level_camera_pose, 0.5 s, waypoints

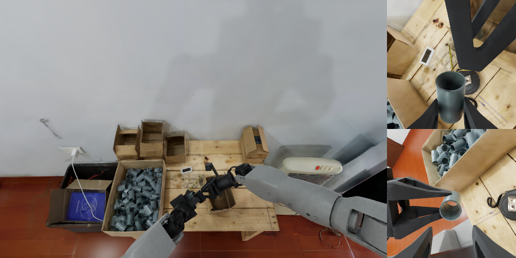R 45 846 281, -82 55 -19, 30 68 66, 42. L -14 873 262, 25 72 65, 63 39 -67, 26. Base. Camera 1084, 1 80 60, 100 -1 0
R511711320418555481530568566042 L497718315525572565563539433026 B500500500

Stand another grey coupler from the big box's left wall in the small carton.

R511712320418555481530568566044 L496718315525572565563539433019
